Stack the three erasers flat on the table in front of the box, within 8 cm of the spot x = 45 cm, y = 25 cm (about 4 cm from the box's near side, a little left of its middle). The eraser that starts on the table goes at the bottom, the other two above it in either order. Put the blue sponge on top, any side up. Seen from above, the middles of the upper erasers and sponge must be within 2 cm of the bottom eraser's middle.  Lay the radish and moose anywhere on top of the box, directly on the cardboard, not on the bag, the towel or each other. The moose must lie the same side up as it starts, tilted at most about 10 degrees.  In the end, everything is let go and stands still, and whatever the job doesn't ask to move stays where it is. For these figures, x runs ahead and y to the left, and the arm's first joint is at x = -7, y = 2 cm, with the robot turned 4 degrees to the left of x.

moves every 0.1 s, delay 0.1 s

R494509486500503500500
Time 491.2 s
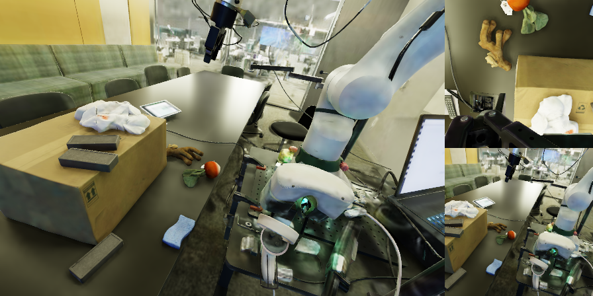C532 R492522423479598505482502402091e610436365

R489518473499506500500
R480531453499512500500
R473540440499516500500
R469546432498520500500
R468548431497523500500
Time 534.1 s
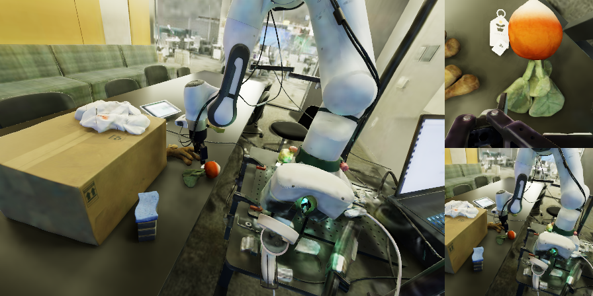C532 R494624422513599506541500409088e538461405

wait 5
R504511502498501504500
R507523505496502509500
R512537506493503514500
R515547505491504518500
R514553502492503515500
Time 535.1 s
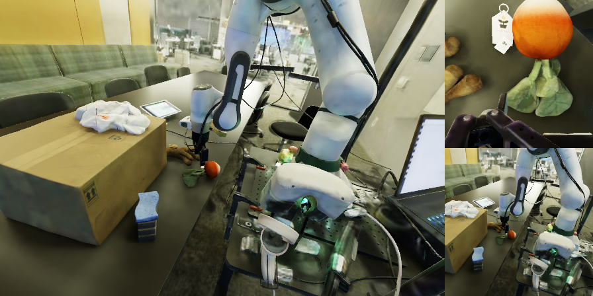C532 R494630425502600502538501407088e536466409

R510556499494502510500
R502553496497500505500
R493549495499498503500
R490534495
R490521496
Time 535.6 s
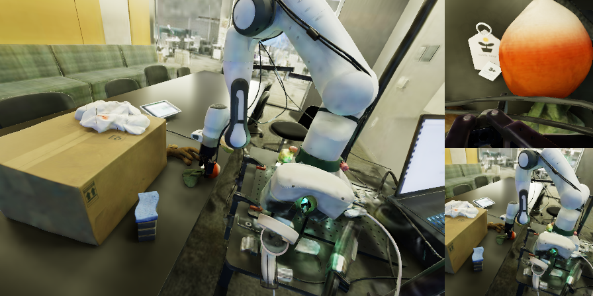C532 R499648426491599496535499406088e529482417

R492510498
R494503500
R496501500
R498500499
R499500498500502499460
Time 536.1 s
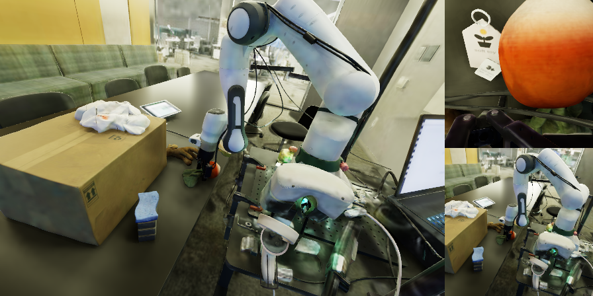C532 R497652426490599496537500407088e526488416

R499500497500502499460
R499500498500502499460
R500500499500501499460
R501499500500500499460
R502499501500500499460
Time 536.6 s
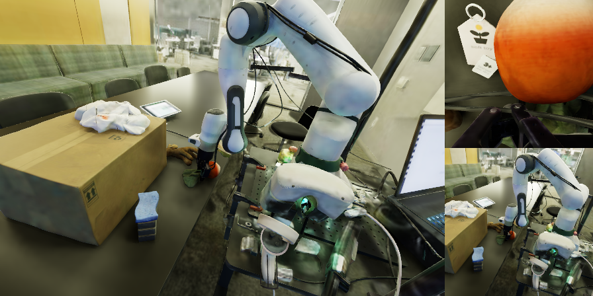C532 R497652425490599496536500407051e526488415

R502499501500500499460
R502499501500500499460
R502499501500500499460
R502499501500500499460
R502499501500500499460
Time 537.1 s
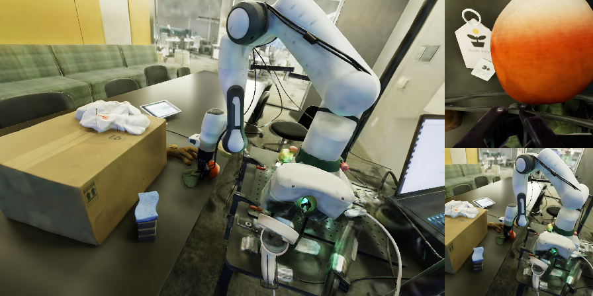C532 R497652425490599496536500407044e526487415

R502499501
R502499501
hold
hold
R500490498
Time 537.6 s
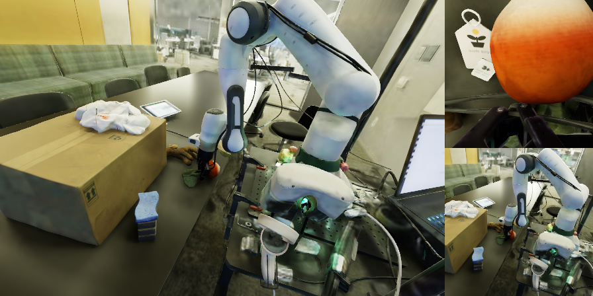C532 R497652425491600497535500407044e526487415

R499480497
R495461488
R491443478499498501490
R487426466499497501490
R485415459499496501490
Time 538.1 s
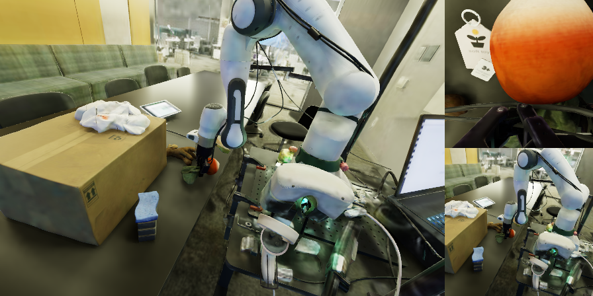C532 R495644424491600497536500407044e530479414

R486410455499495501490
R488409454500495501490
R490411455500494501490
R491414456501494500490
R488418456501493500490
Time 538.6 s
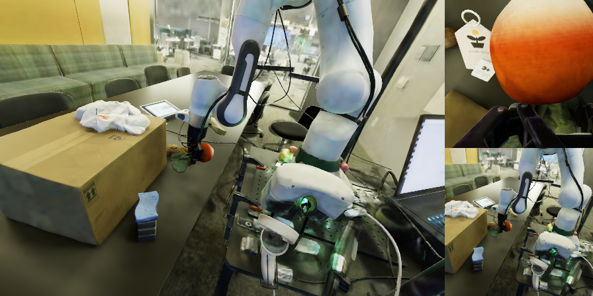C532 R485614408491599495540499408044e545456407

R484422457501492500490
R477428458501491501490
R470433459502491501490
R459441462502490501490
R448445463502490501490
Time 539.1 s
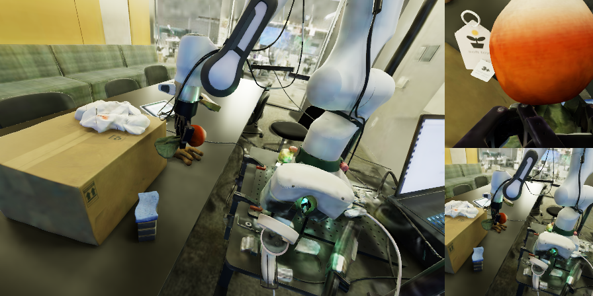C532 R476589392492599493546498411043e560442393

R433453465500491502490
R423461466499491502490
R415472466497492502490
R409484467496493501490
R405495469495494501490
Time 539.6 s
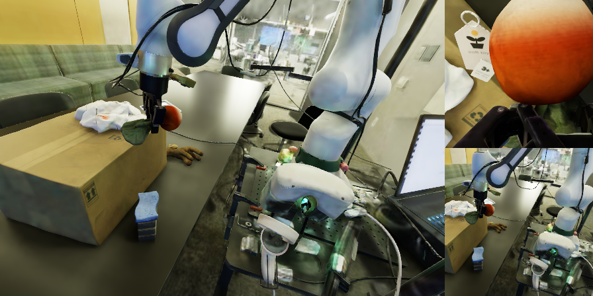C532 R453569380492600498557503418043e556442387

R402503471495494500490e427555528
R400509473495494500490
R399513474496494499490
R397518477496494500490
R396523481497495500490
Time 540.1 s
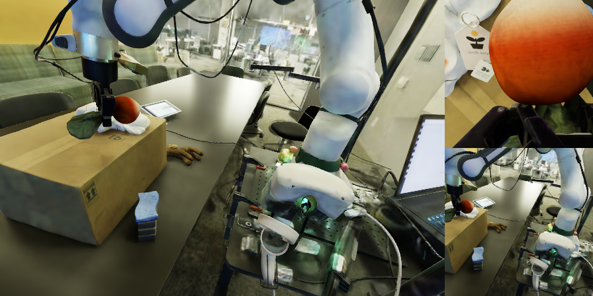C532 R422565372492600496563502422043e536457394

R398533485497495500490
R405538488497494501490
R419531493498496503490
R426525501498498506490
R434518508499499507490
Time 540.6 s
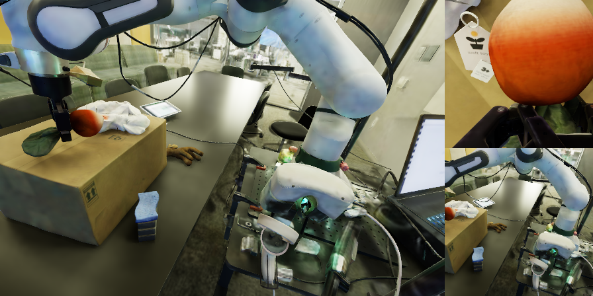C532 R400577365498600494567496426043e515482389

R455519505500498504490
R471524498500497503490
R480521493500497503490
R485515492501497503490
R488508494501497503490
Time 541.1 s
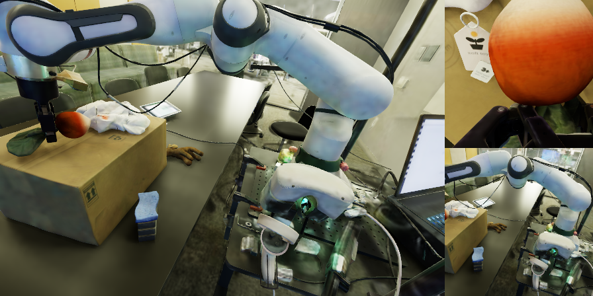C532 R386582368495600492565497424043e508501382

R490504495502496503490
R491504494502496503490
R492505494502496502490
R493506494501497502490
R494505496
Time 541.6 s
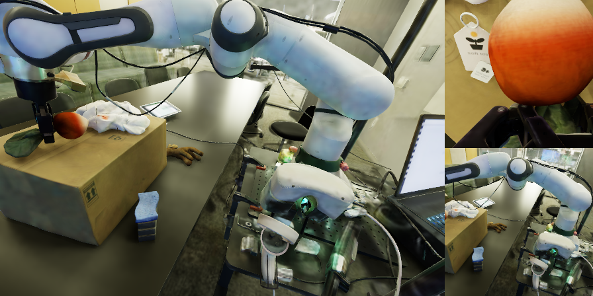C532 R385583368494600493567499425043e508503380

R496503499
R497501501
R498499502
R500499501
R500499500
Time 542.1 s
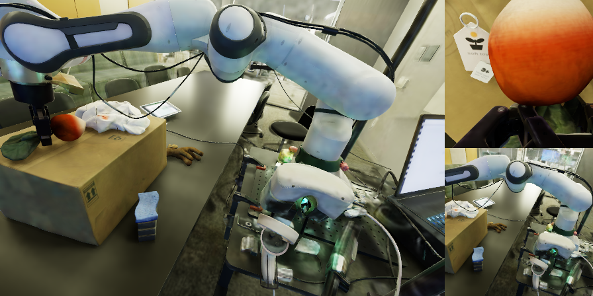C532 R383584367493599493568500426043e507506378

hold
hold
R501500499500500500536
R501501499500500500536
R501501499500500500536
R501502499500500500528
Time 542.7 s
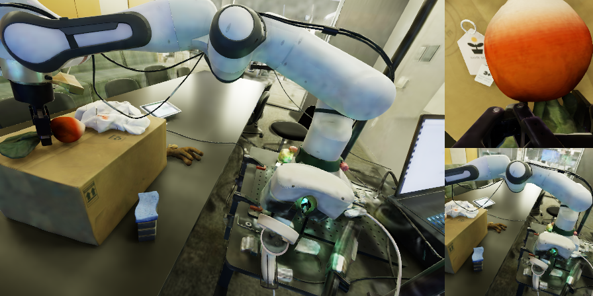C532 R383584367493599493568500426055e507506378

R501502499500500500519
R501503499500500500509
R502490501
R504477502
R513459516
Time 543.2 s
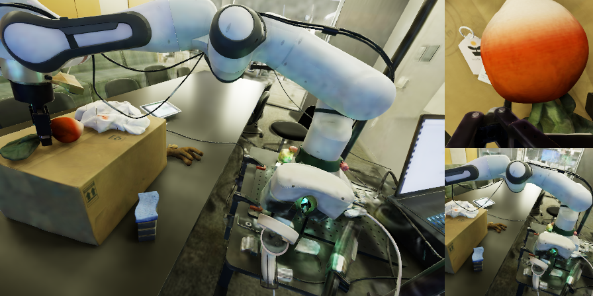C532 R383583367492599493568500426078e508504379

R523443528
R537442544498500499500
R548447555497500499500
R558463562496499499500
R563476564496499498500
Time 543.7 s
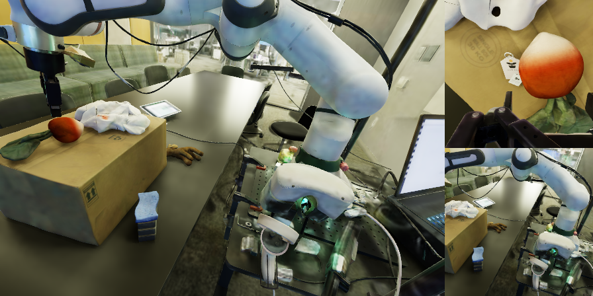C532 R387565382489599493567502426078e513489390

R565490563495498498500
R564497561495498499500e551447537
R561503559495498500505e549455531
R558506559495499501505
R556509561495499501505
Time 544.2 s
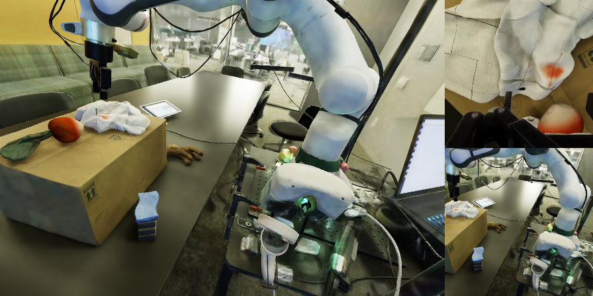C532 R405561411489599487568497426081e529473408

R553511561495500501500
R551515560494500502500
R547517557494499502500
R545523554493499503500
R542528551493499503500
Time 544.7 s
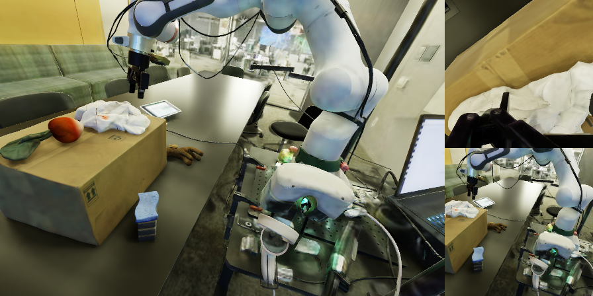C532 R424568439489598482567495426084e541469419

R538538545492499504500e519508523
R535547541492500504500e515516524
R531558534492500504505
R529565529493500504505
R525572520493500504505
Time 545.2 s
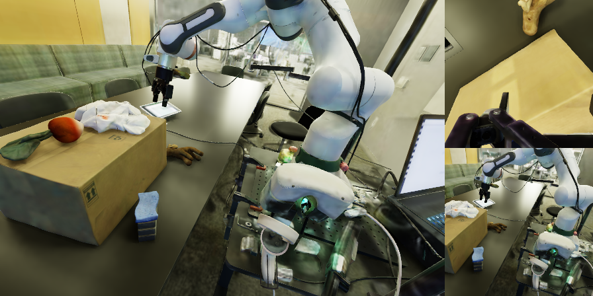C532 R440583460487596476568491427086e548474429

R522576515493500504500
R519579511494500504500
R517579510495500504500
R510569507496500503500
R504559506497500503500
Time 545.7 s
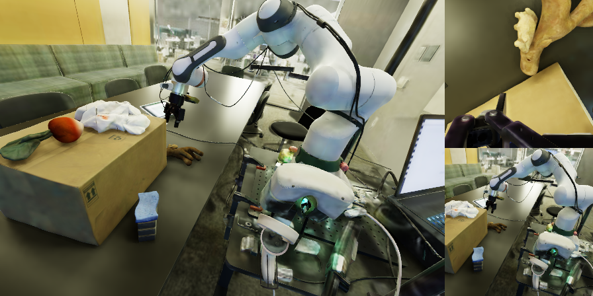C532 R451613467485594470568488428089e550488437

R497536504
R493518503e493515500
R492505503e494505498
R492498502
R492497501
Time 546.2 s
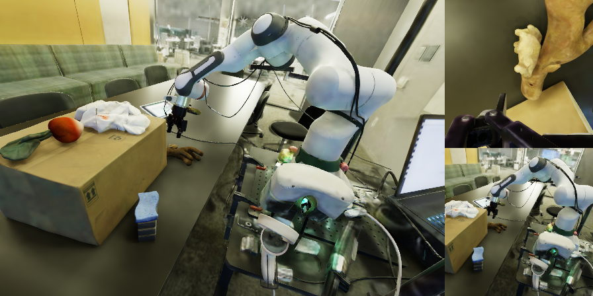C532 R453625468484593468569488428089e549498440

R494498500
R497499499
hold
hold
hold
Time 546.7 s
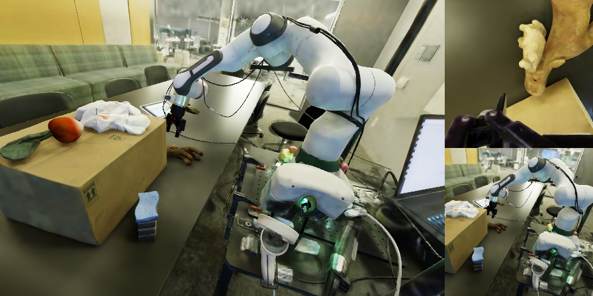C532 R451625468483593468569488428089e548498439

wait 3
R497510495
R495521491
R491536485500498500500
R488547481
R486554481
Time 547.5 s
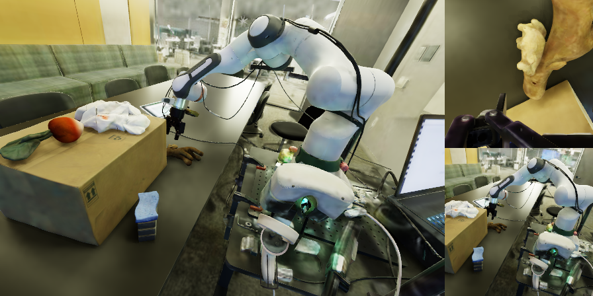C532 R451629465484593468569488429089e546500439

R485557483500499501500
R486552487
R488547491
R491533497
R493521502
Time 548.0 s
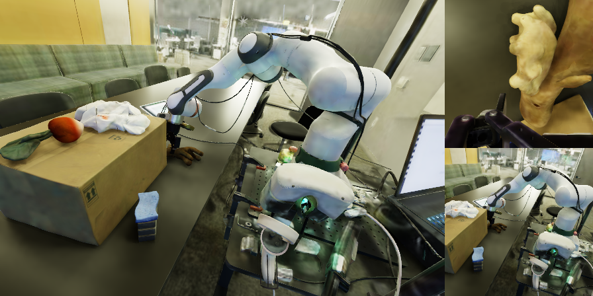C532 R447647458484593467570487430089e541512436

R495511505
R497506506
R498504504501500500460
R499505502501499500460
R499505500500499499460
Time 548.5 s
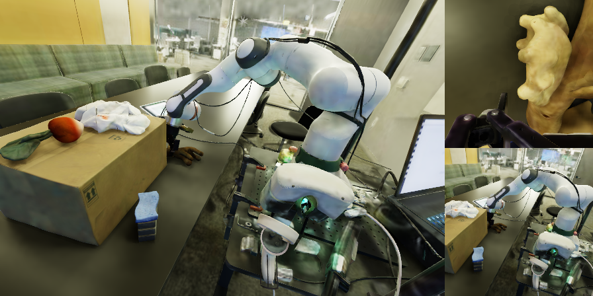C532 R446649459483593468570489430082e540516436

R499504499500500500460
R499502498499500500460
R499499498499500500460
R499497499499501500460
R501497498499501499464
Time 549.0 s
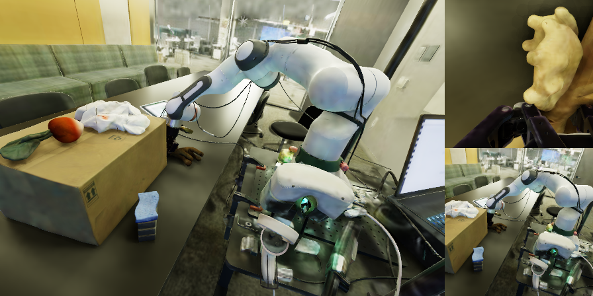C532 R446651459483593469571489430036e539518436

R502498498499501499465
R502498499499501499465
R502498499499501499465
R502498500
R501499500
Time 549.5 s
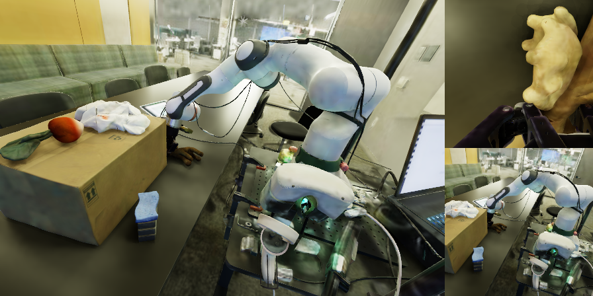C532 R445651458483593468571489430035e539518436

hold
hold
R501489500
R501479500
R506459502500503500490
R512440503500507499490
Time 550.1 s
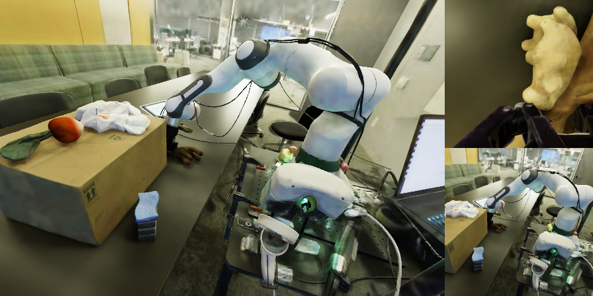C532 R445649459482593468570489429035e541515436

R519422504500513499490
R526411504501519499490
R530407502501525499490
R535407499500529498490
R536410493500533498490
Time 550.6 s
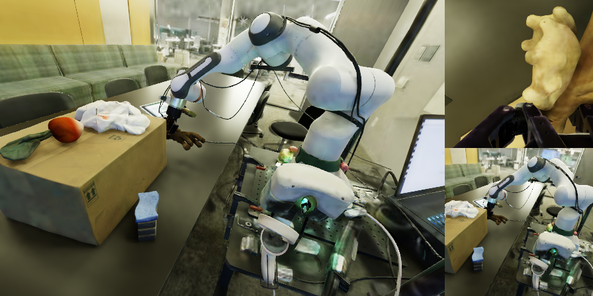C532 R445625464476593471557489418035e547498438

R536411490501535498490
R531416479501537498490
R528419471501538498490
R522427460502539498490
R517434453502539498490e507425418
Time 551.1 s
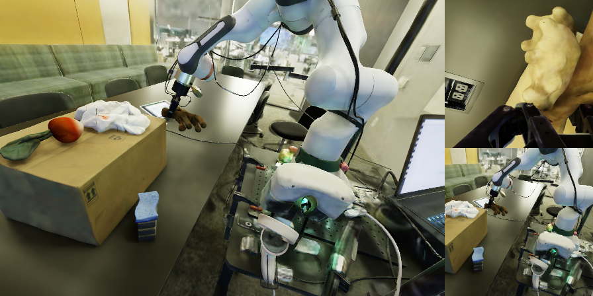C532 R449590460466592482513486402035e556466426

R511444443503541498490
R505450437503543498490
R501458437504543498490
R504468455504533500490
R503473462504531501490
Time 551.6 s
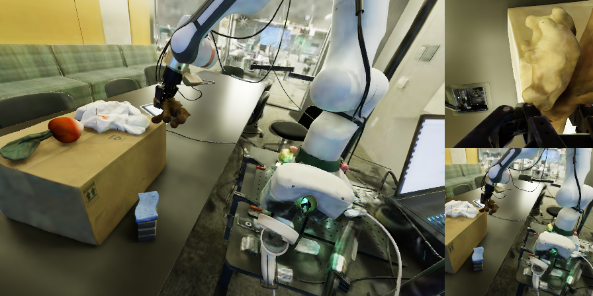C532 R445572436466594498466486407035e554447401

R505480477504525502490
R500483474503526502490
R499486476502522502490
R494485466502524502490
R496486472501521502490
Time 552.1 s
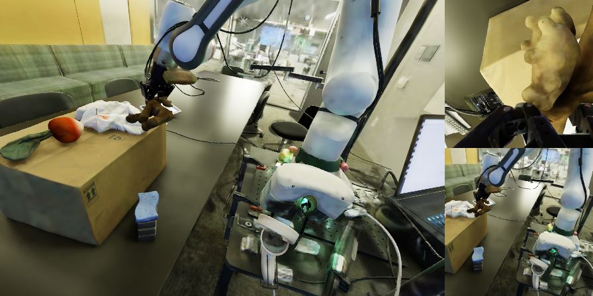C532 R442567421468594511439489421034e554443388

R491487462501525501490
R494488473501520501490
R485488462501524501490
R477497455501527501490
R468506448501529501490
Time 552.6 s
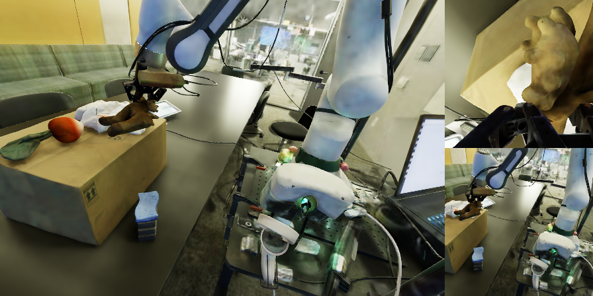C532 R438564405472594520420489440034e551443381

R460526449501528501490
R456544456500527501490
R462552474500521501490
R468554488500515500490
R478542501501509500490
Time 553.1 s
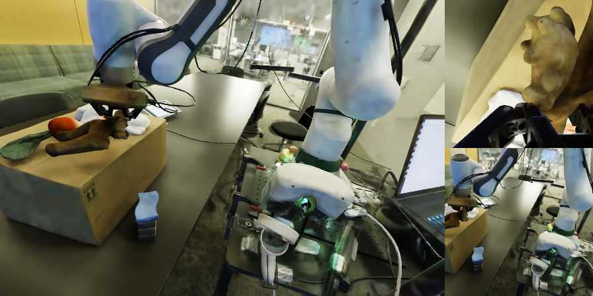C532 R427574384479594528406489468034e539449375

R485528507501505501490e477520493
R490512507501503501490
R492502505
R493497501
R494497501
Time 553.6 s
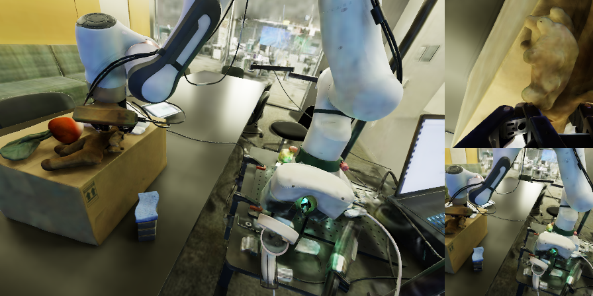C532 R423584385482593531404490473034e531456374

R496498501
R497499500
R498500499
R499501498
hold
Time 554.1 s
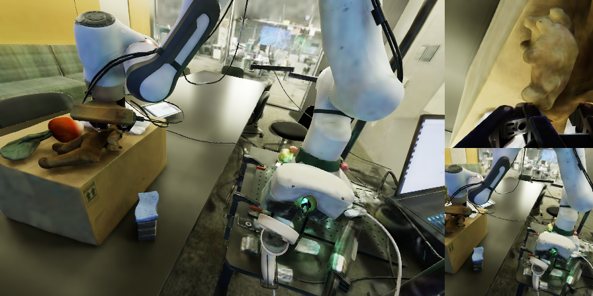C532 R422583386481593531404489474034e531456373

hold
hold
hold
hold
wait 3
R501500501500499500536
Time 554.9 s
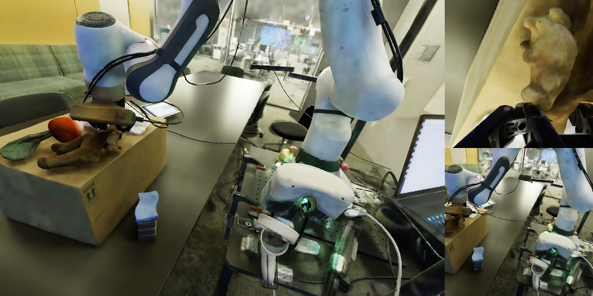C532 R422583385481593530404489474034e531457373

R501501501500499500536
R501501501500499500536
R501502500500500500528
R502502500500500500518
R502503500500500500509
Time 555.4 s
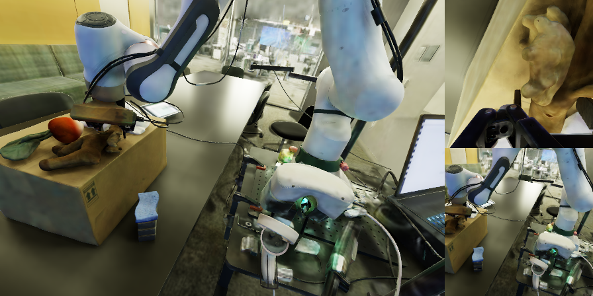C532 R422583385480593530404488473065e531456373

R504490496
R507477493
R513458492
R520442492
R530431498501501498514
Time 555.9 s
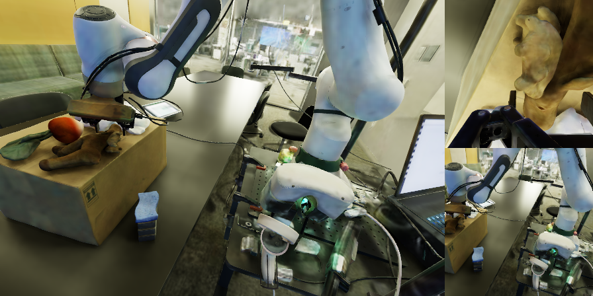C532 R421579384479593529405487473070e533454373

R537425503501501497514
R540430508501501497519
R541437512501500497508
R534459510501500497507
R527479507
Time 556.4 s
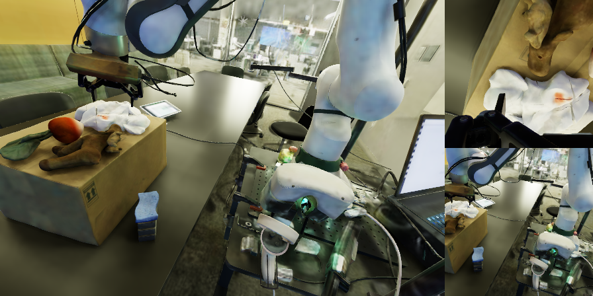C532 R428554386478593529405486473091e547444372

R520493502
R515500500
R512501500
R510499500
R508497501
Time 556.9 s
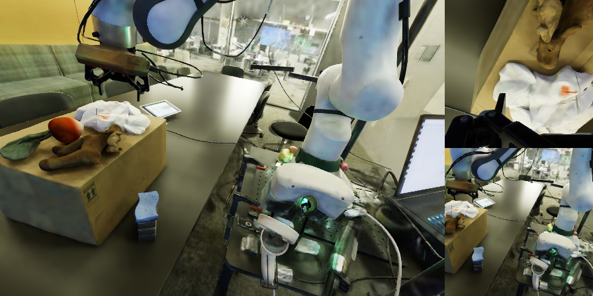C532 R432552386480593530405488473091e552441372

R506496501
R504496501
R502498501
R501499500
hold
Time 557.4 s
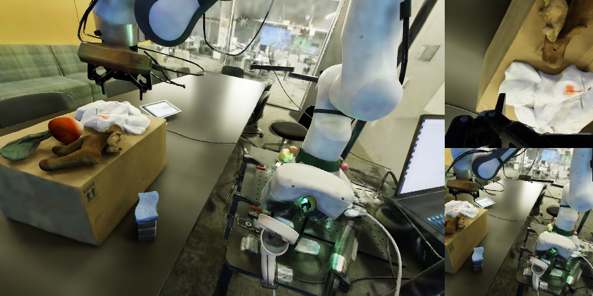C532 R433551387481593530404489473091e554441372

hold
hold
hold
hold
hold
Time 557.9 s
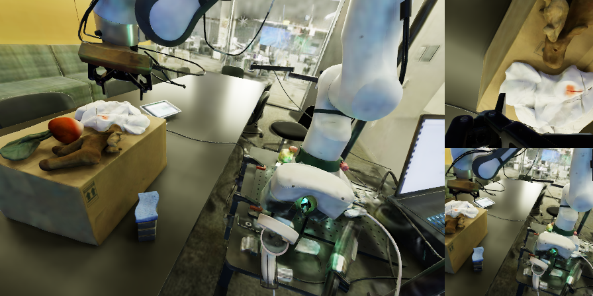C532 R434551387481593530404489473091e554441372

hold
hold
hold
hold
hold
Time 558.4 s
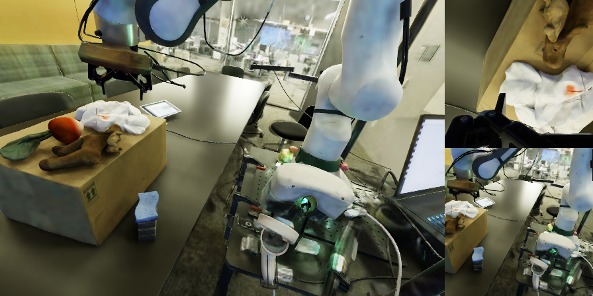C532 R434551387481593530404489473091e554441372

hold
hold
hold
